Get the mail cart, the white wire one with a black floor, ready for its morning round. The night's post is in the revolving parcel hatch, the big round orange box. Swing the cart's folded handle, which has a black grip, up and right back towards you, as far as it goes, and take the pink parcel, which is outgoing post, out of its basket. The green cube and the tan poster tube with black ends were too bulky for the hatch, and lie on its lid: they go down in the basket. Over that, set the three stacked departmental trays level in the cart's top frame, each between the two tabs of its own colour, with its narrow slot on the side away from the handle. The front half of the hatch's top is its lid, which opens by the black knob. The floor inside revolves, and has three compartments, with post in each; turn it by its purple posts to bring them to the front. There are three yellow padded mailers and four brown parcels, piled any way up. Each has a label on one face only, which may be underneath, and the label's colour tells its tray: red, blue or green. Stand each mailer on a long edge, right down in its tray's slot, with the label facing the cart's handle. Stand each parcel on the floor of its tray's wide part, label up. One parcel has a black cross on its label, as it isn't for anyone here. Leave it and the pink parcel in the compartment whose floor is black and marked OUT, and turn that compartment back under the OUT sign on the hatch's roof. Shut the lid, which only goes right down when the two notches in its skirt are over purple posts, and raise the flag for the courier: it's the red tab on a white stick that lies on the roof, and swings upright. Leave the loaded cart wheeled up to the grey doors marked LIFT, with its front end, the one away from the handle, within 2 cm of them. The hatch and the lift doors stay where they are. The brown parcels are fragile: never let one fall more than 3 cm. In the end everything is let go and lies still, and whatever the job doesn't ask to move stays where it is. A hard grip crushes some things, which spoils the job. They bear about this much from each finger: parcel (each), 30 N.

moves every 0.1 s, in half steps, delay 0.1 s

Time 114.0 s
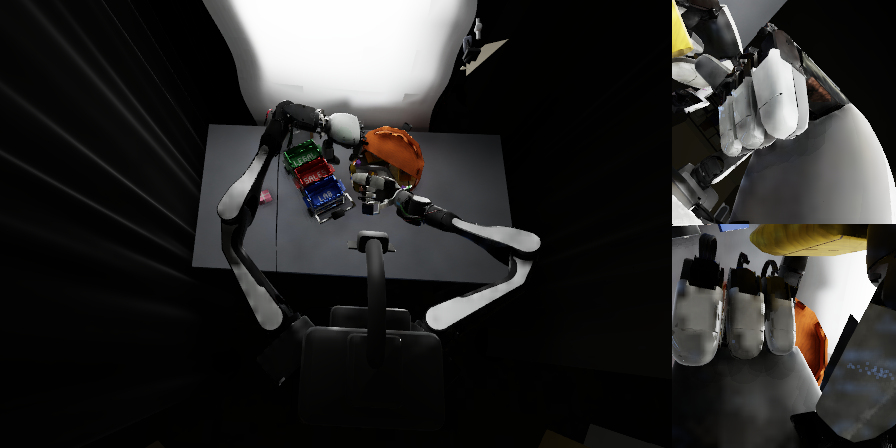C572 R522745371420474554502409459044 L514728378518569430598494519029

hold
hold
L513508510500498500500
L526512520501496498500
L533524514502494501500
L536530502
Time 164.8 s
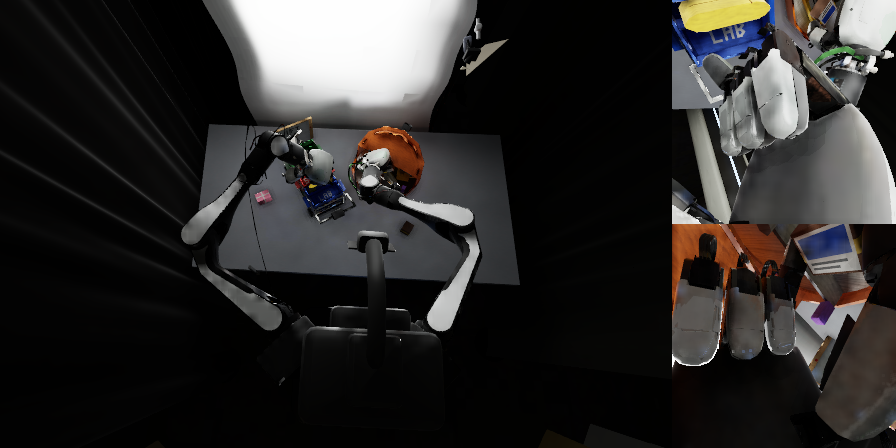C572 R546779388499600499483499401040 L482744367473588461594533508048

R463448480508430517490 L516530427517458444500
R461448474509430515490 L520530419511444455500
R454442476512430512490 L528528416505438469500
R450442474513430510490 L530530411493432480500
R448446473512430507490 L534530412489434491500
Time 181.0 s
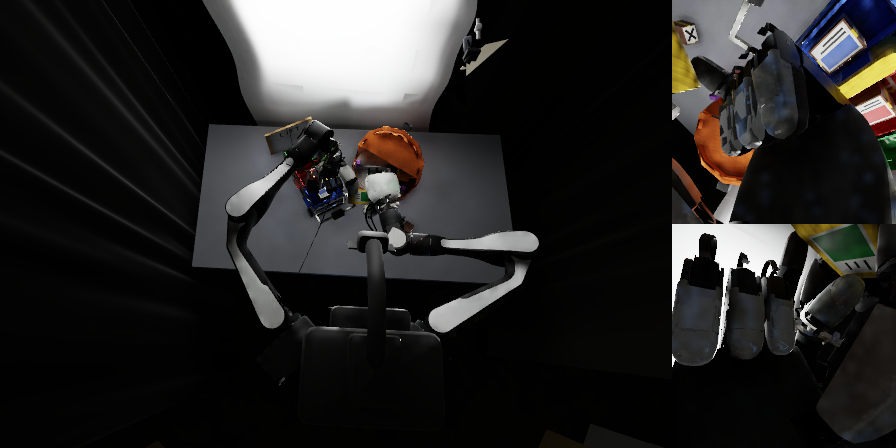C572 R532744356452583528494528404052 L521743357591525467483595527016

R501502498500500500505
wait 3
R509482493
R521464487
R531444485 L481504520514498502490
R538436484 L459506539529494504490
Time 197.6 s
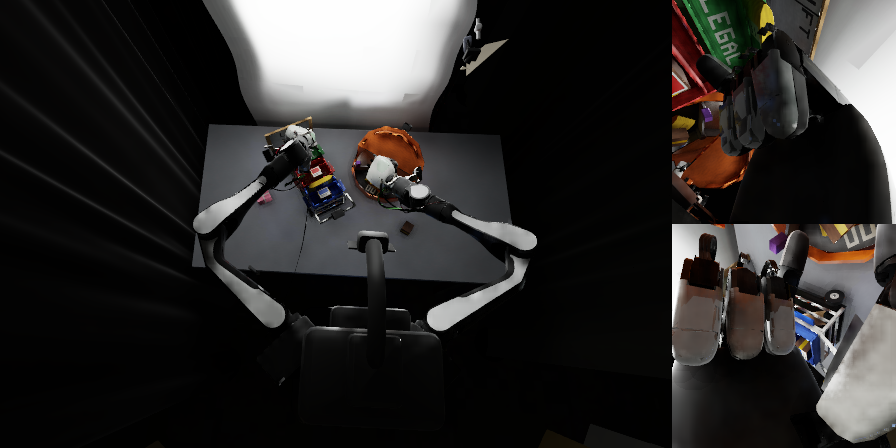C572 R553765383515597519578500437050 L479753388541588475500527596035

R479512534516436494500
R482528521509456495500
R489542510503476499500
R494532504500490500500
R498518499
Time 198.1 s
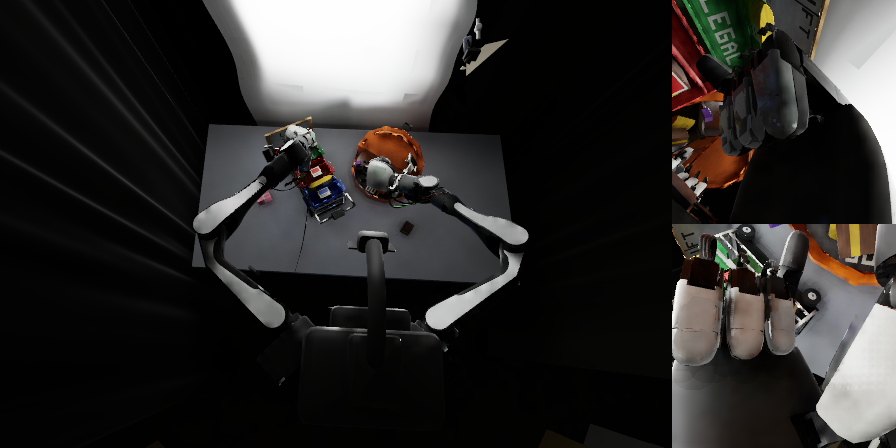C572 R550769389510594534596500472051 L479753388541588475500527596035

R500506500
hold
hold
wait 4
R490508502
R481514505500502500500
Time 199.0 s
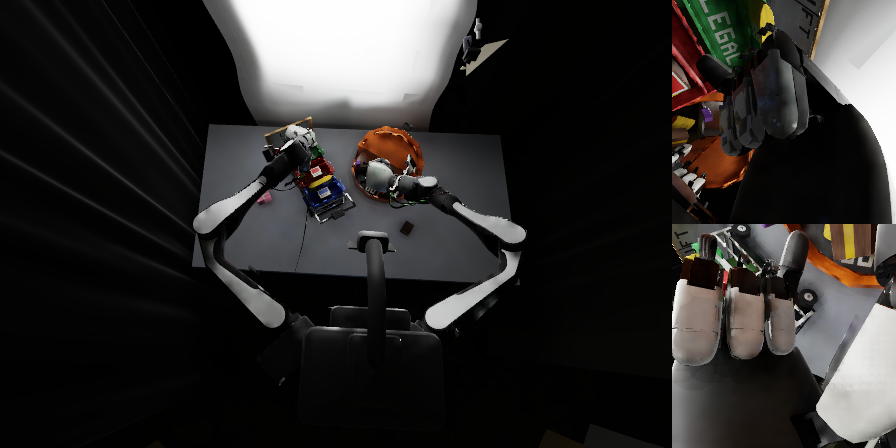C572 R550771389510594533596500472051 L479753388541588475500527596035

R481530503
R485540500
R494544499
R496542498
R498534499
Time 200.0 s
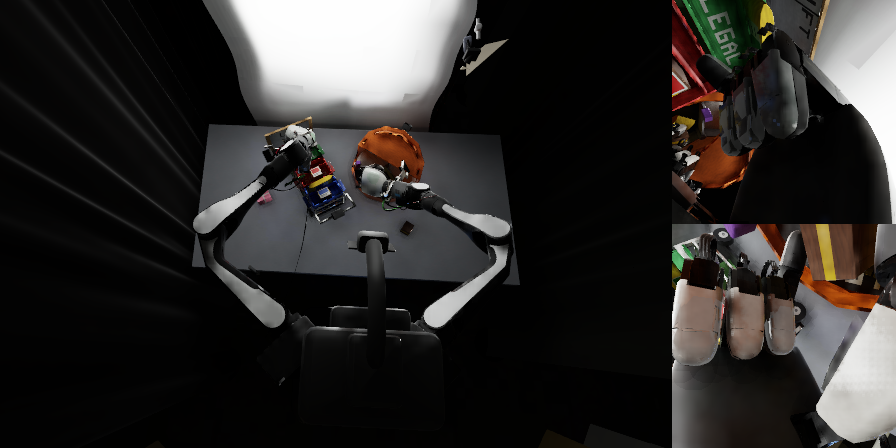C572 R547782389510594533596500471047 L479753388541588475500527596035

R500500500500500500474
R500498500500500500486
R500498500500500500487
R498500499500500500487
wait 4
R500478500497500501490 L513492499512516492507
R498456499497500503490 L528486497524534484507
R491440501482506523490 L540480493535546480510
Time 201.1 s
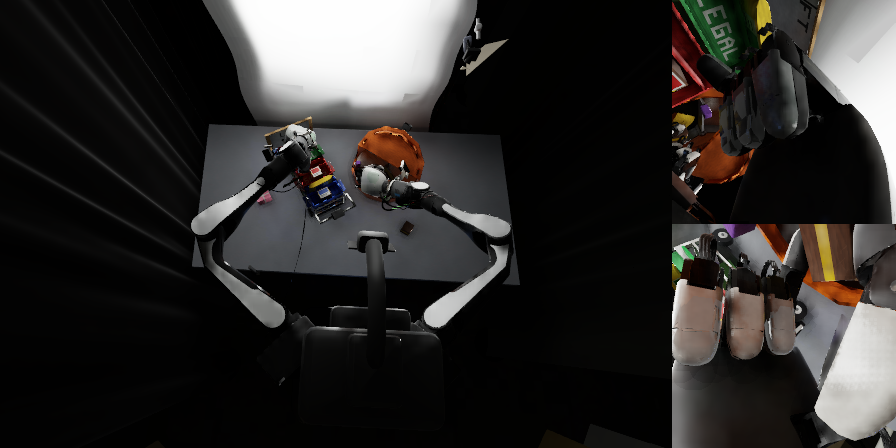C572 R546781389510595530596499471032 L481752388542588477507522597036

R488432503468512545490 L544478493538552477509
R492434509463512551490 L545476491540554478513
R499440513461514551490 L547472492540552478511
R499446513462516549490 L551472492540554478510
R494448508461514551490 L556472491540556478508
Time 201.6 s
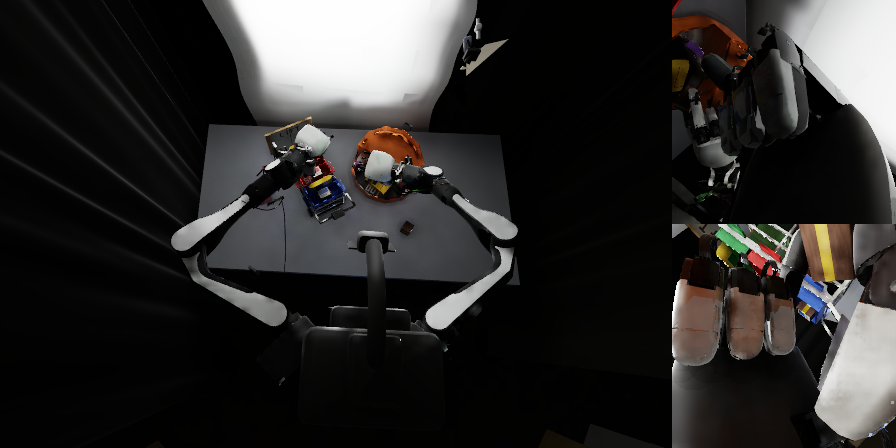C572 R542768387474597498588523458032 L493745387551585486549485586046

R487452505460514552490 L556472491541554481506
R485454504461512551490 L560468491536552472505
R487464501459512550490 L563468490534552471505
R487468501459512550490 L561472496541554476500
R486476498458512552490 L565480491538556477500
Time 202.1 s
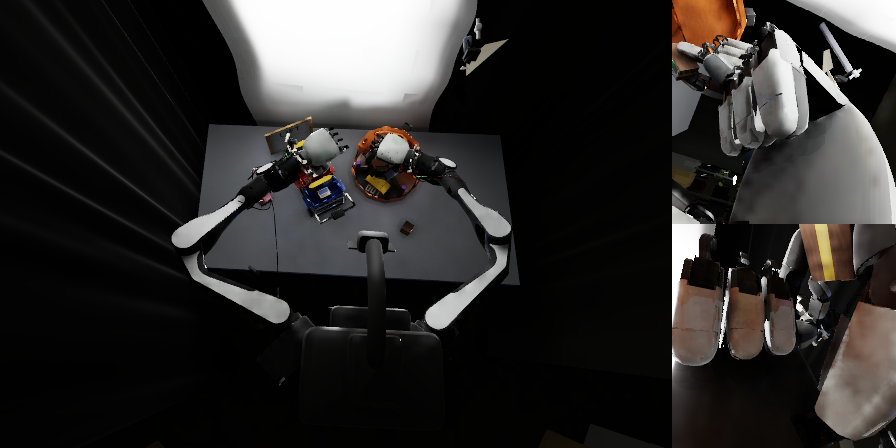C572 R538755387432568472566539435032 L506738386561579489574450545049

R482480497458510552490 L563488490536556476500
R483488495456508551490 L556508491523536486500
R481490494456508551490 L552526490509516493500
R479494493458508552490 L535522489501506498500
R476496490458508552490 L519510491
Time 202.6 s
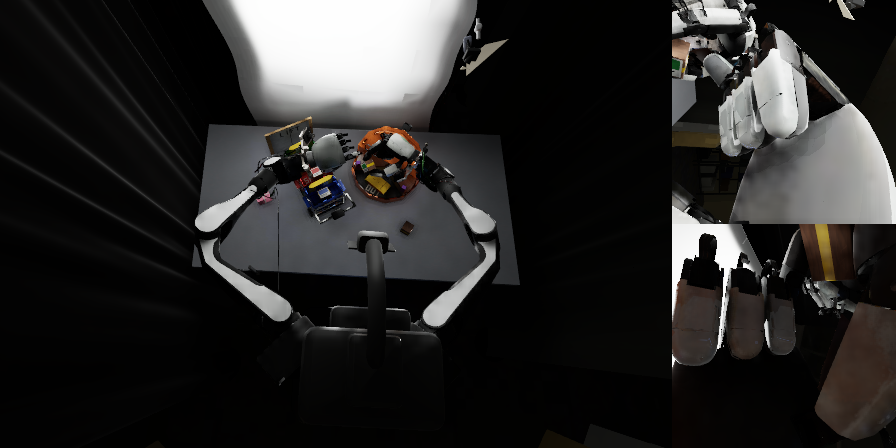C572 R534749386408516463540534415032 L518738385566574487575435510050

R474496489456506551490 L506502496
R475496487455506553490
R475494487459506550490
R472496484460506548490
R480500487475502528490
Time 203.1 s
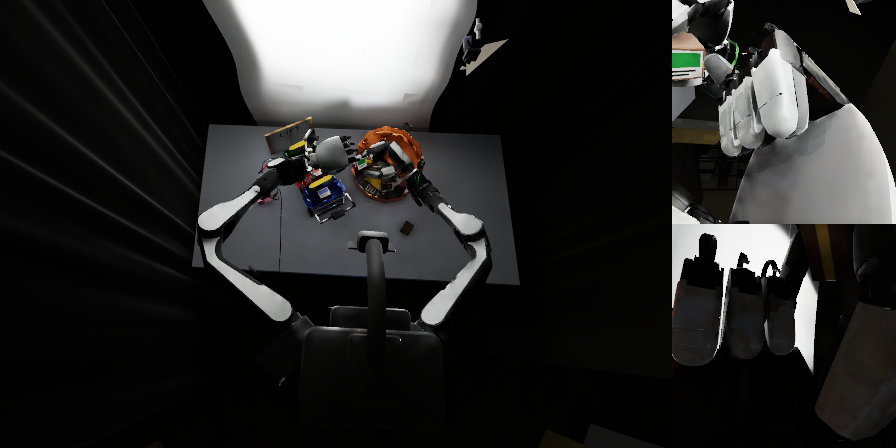C572 R531745385411462475521514403032 L520738384566574486575435510050

R487504490490498509490
R497502497
hold
R504498502
R504498502
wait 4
L513496495501500498500
L526494490503498497500
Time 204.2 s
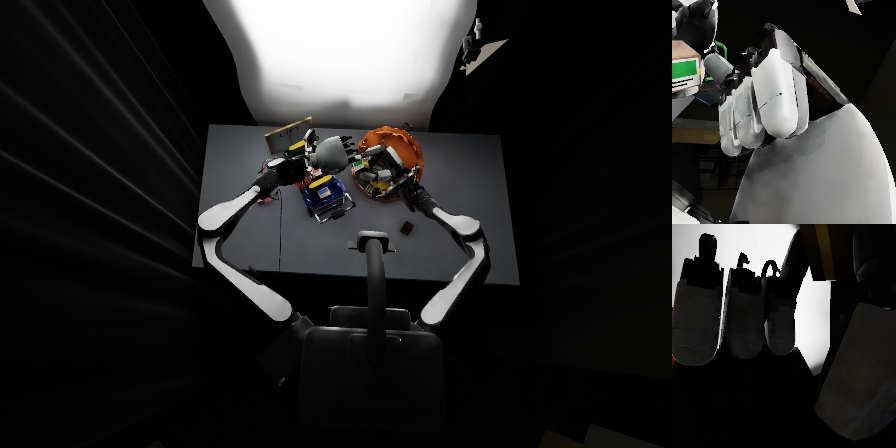C572 R528746383415453478521508403032 L520738384566574486575434510050

L533508488
L539526486
L533532490
L528530490
L518514495
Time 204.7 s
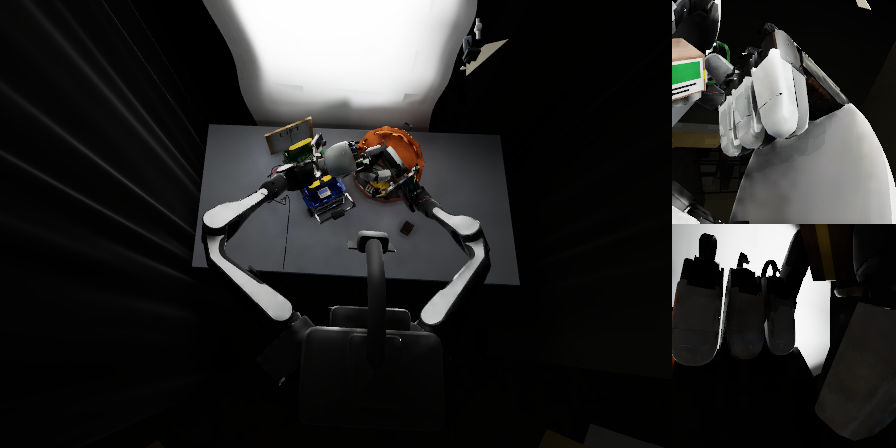C572 R528746383415453478521508403032 L527742382567573488574433509050

L508506497
L502500501498500499471
L499500502500500500471
L498500504500498500481
L499500502500498500486
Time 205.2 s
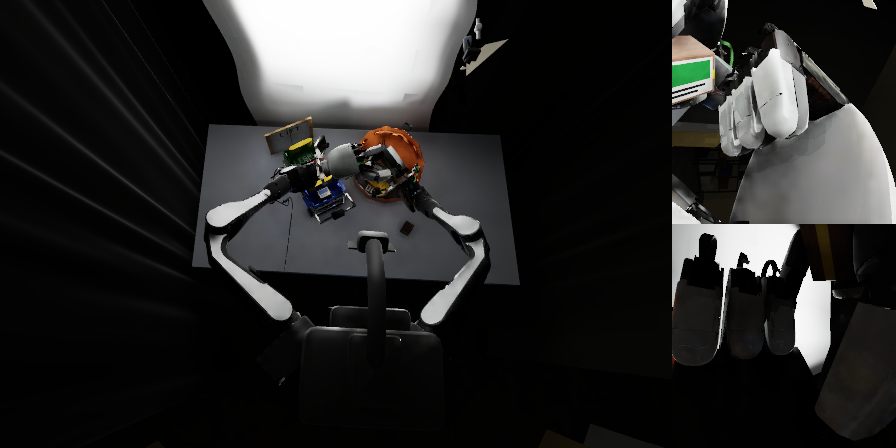C572 R528745383415452478520508402032 L528743381567573487574433509041

L502498501500500500486
L502498501500500500486
hold
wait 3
R498500499500500500519
R498500499500500500519
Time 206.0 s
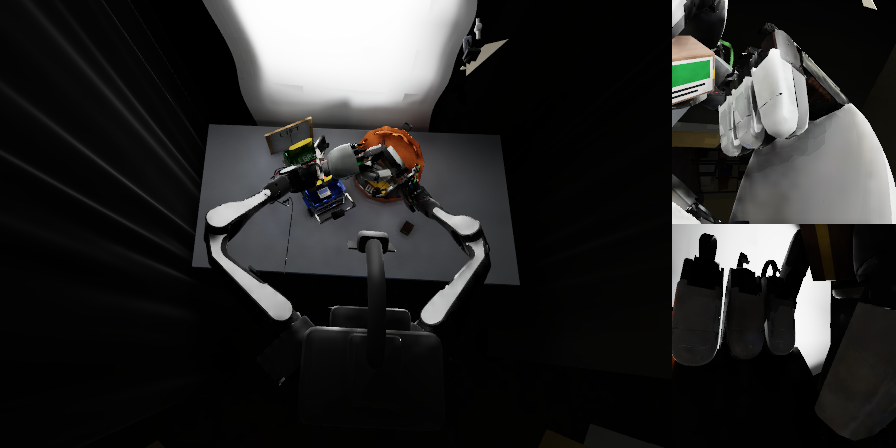C572 R528745383415452478520508402032 L528743381567573487574433509041

R500500500500500500513
R500500500500500500509
R500498500500500500507
R500500500500500500506
R500500500500500500505
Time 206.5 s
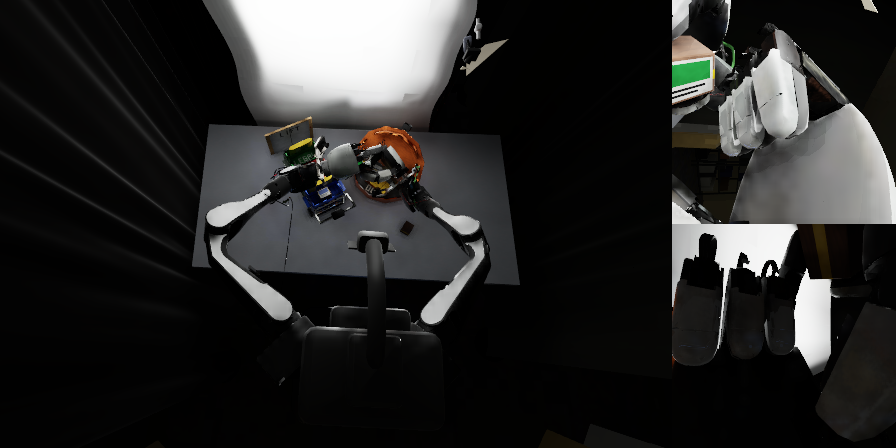C572 R528746383415452478520508402040 L528744382567573487574434510041

R500500500500500500505
R500500500500500500505
R500500500500500500505
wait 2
R524512506
R547526512
R556536516498506490500 L477506512496496509490
R554538517497512481500 L456510522490492518490
R542520503493516471500 L418516543487484531490
R535508494490518463500 L391518560485478539490
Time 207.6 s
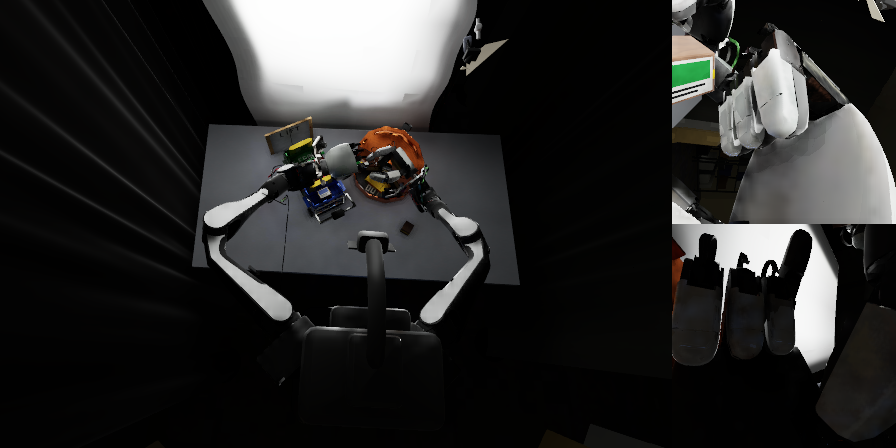C572 R537752386411459483517505402041 L524746382562577483579440515041

R540490478487518455500 L371520573486474546490
R544480473490518448500 L365522577485472550490
R551474468494516439500 L370522574487474551490
R552472466496512433500 L375522572488478549490
R551476463499502432500 L397522562491482540490
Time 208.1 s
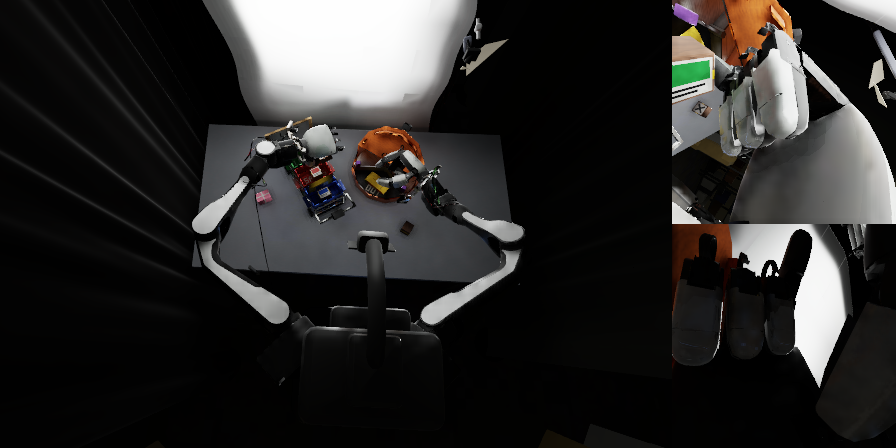C572 R545754381400506498502497400041 L495751396534591475589478540041

R546484463499494432500 L419524552494488534490
R545496467498484434500 L455534529494494519490
R537504466496476439500 L488540512499500508490
R536516472498468440500 L504528502
R529522473493462445500 L503514497
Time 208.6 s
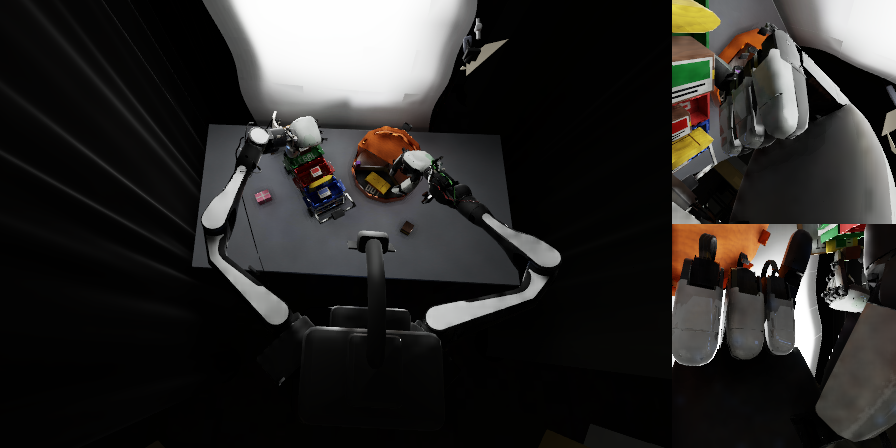C572 R557755374424563487513495401041 L480758405517595474588497548041

R530532476493454447500
R528536475491450450500
R522536475490446458500
R521536476488444462500
R507522488491468481500
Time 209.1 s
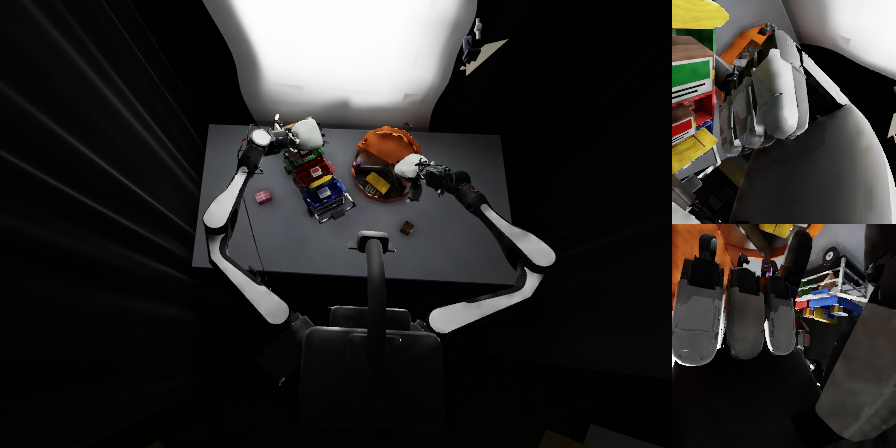C572 R567764367472588462548478415041 L481760404517595472588498547041

R497508497495490496500
R495500502
hold
hold
hold
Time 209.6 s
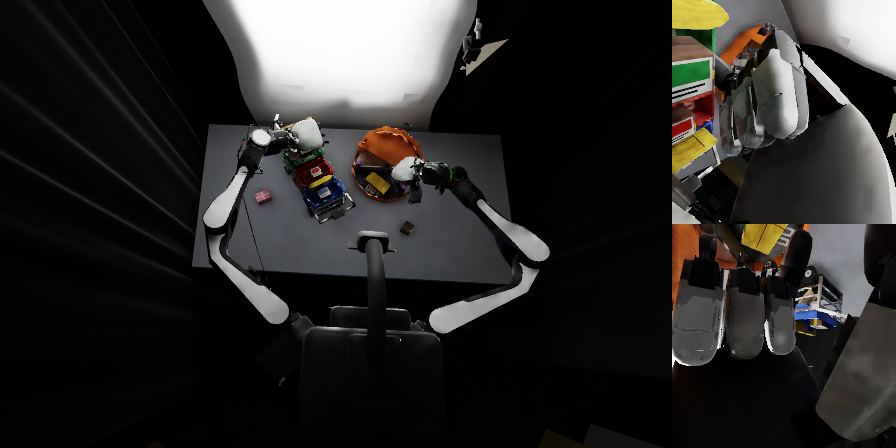C572 R567766366481588456554472421041 L481760404517595472588498547041

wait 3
L503510503500498500490
L503520503499496497490
L504528502
L503534497
L503530497
L503526497
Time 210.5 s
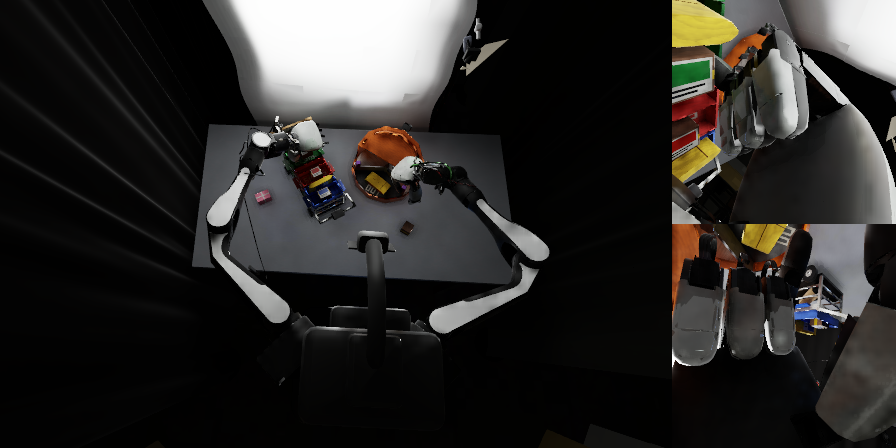C572 R567766366481588456554472421041 L481764406519594473587496549041

L502516496
L501508498
hold
hold
L502502496
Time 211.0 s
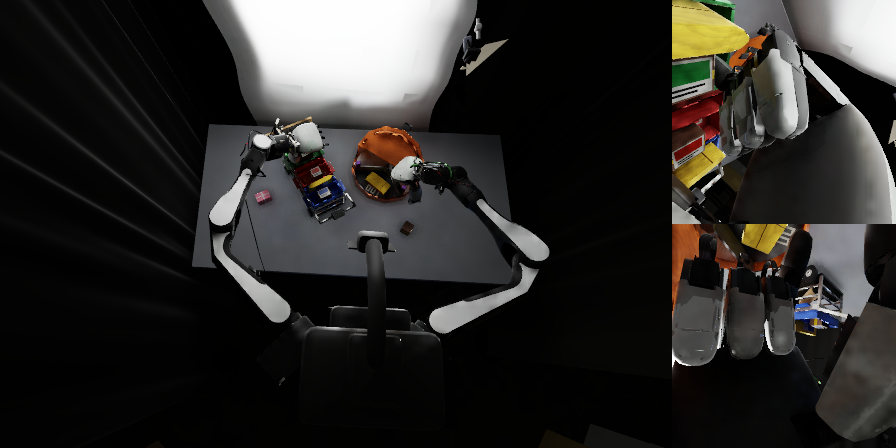C572 R567766366481588456554472421041 L481766406520594473587496549041

L502504496
hold
hold
hold
hold
L500500500500500500515
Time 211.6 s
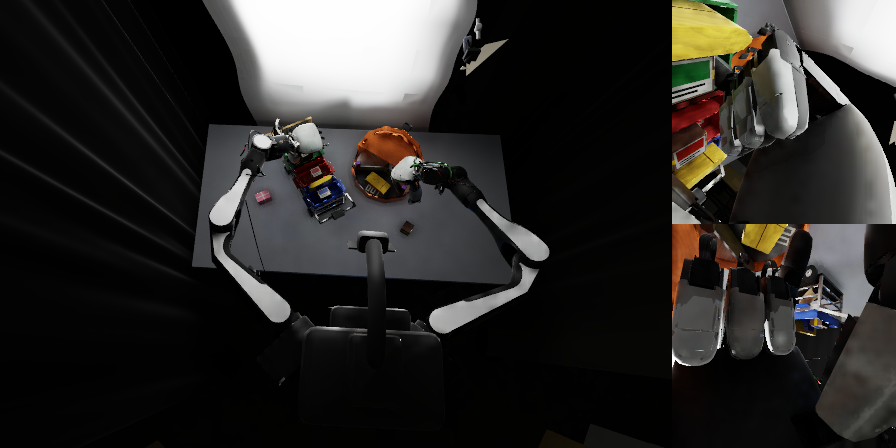C572 R567766366481588456554472421041 L481767405519594473587496549041

L500500500500500500515
L500500500500500500511
L500500500500500500507
L500500500500500500505
L500500500500500500505
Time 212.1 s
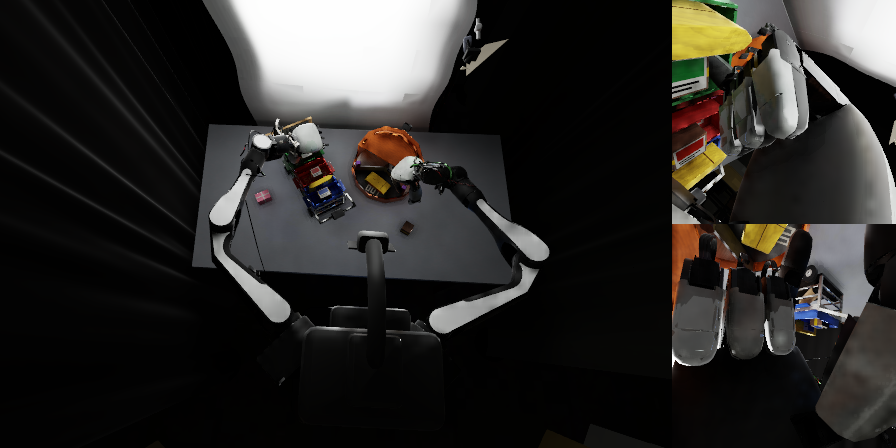C572 R567766366481588456554472421041 L481766405519594473587496549046

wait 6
R487504505483514493510 L500482500
R473510512466528488510 L500464500
R457512523465538480515 L503444499
R448514523467546475513 L503434497
R447516521478550471516 L541438470499512502500
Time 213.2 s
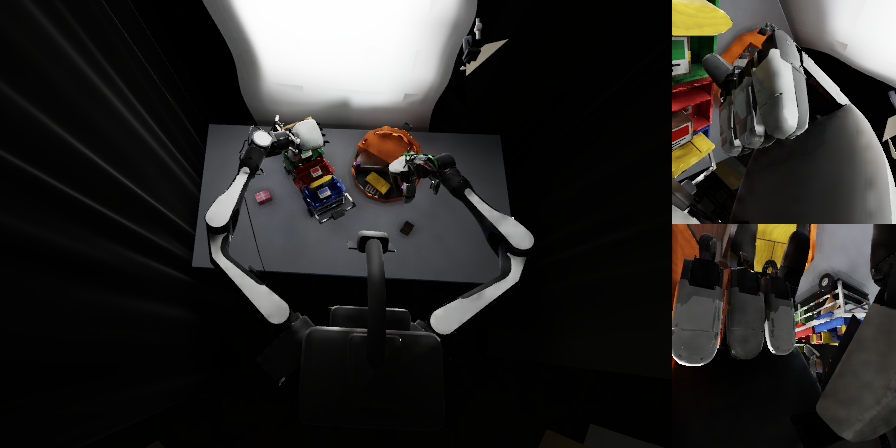C572 R564767368475579445529452417048 L482760405520594472587496550047

R450516515486556468513 L577442444497520503500
R453516512500558470514 L601446428495526502500
R456516511513558471511 L606450426497528501500
R457516508528552475508 L587458440499524502500
R458516501537548479506 L574466449497520501500
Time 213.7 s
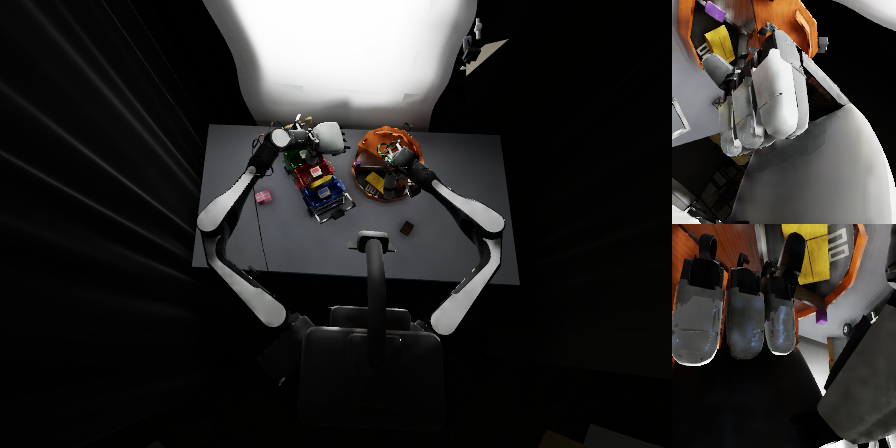C572 R555770375464586463468452418061 L501747391515592464593499536047

R460518496547538488505 L543480471499512502500
R463520495555532493505 L517492490
R472522490556524500505
R480526487553520503505 L497498503
R493536491533512504500
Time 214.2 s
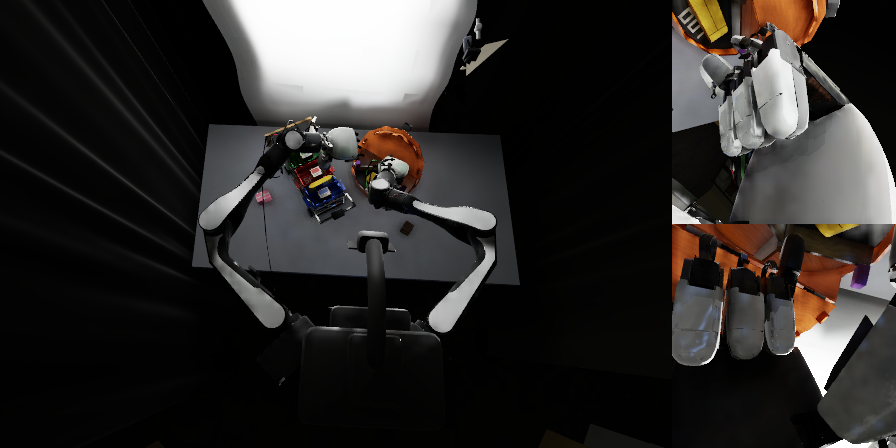C572 R546773378462590521437491423063 L509744385511592463596500529047

R501544498515506500500
R502530501
R500514500
R498504499
hold
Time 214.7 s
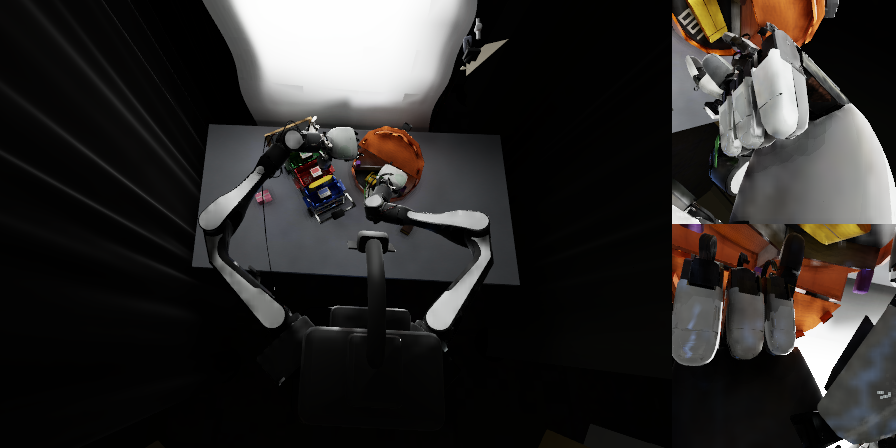C572 R545779378462587533433499425063 L509743385512592463596500529047

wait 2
R504504517
R509508534
R514512548
R515514552
R509528539
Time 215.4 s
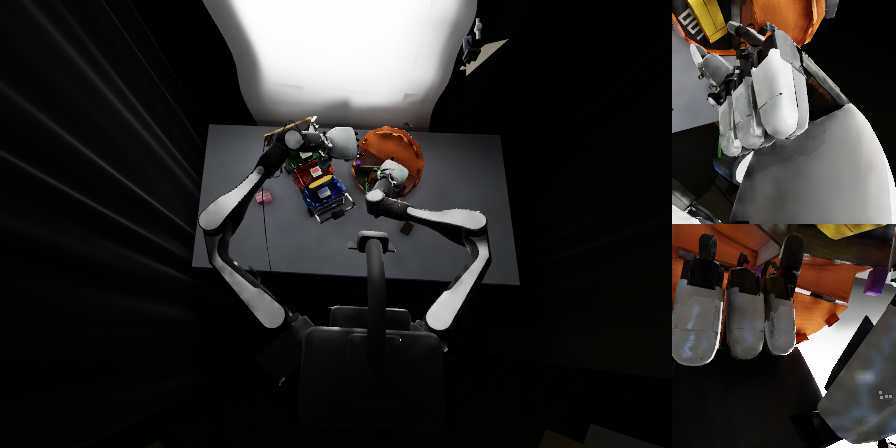C572 R547780384462586533433500426063 L509743386512592463596500529047

R503540523
R499544506
R496540498
R499522497
R501510498
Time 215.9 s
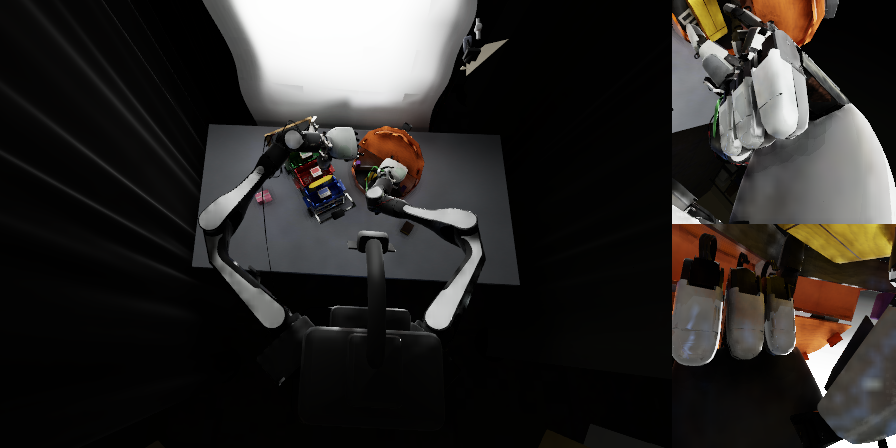C572 R548788388463587533433500426063 L509743386512592463596500529047

R500502500500500500461
R501502498500500500461
R501502498500500500473
R501502498500500500487
R501502498500500500487
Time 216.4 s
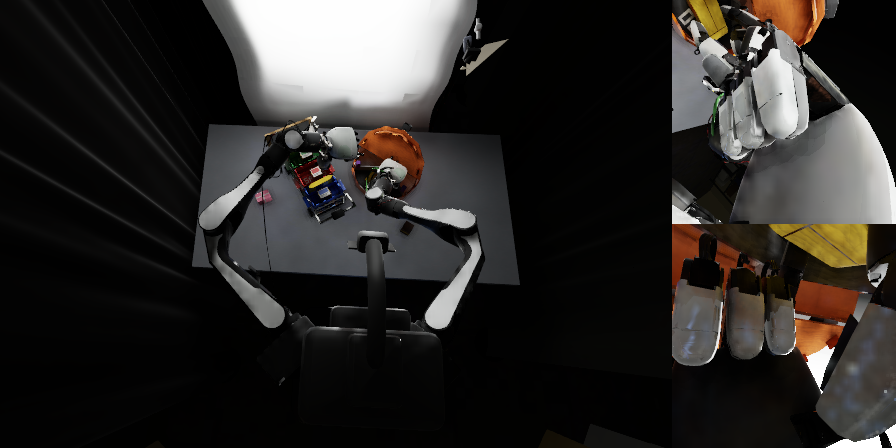C572 R548788389463586534433500426044 L509743386512592463596500529047

R501502498500500500487
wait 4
R500486500 L493476497503504484496
R500470500 L487450494505510467500
R482442490502494512490 L475450483504514450492
R469416487506488522490 L468464473504518441493
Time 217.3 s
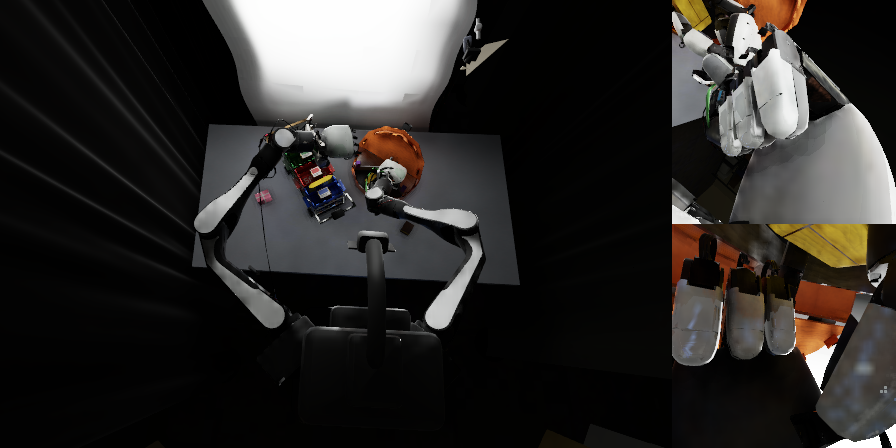C572 R547786387461587532434498425044 L508737385522592467596485522046

R455394474507480534490 L463484460501522437486
R446384464510476543490 L463494460504524436489
R440380457510474548490 L475492467503520434488
R443382456508474547490 L485490480504518436493
R449392461508476543490 L514502482502512460500
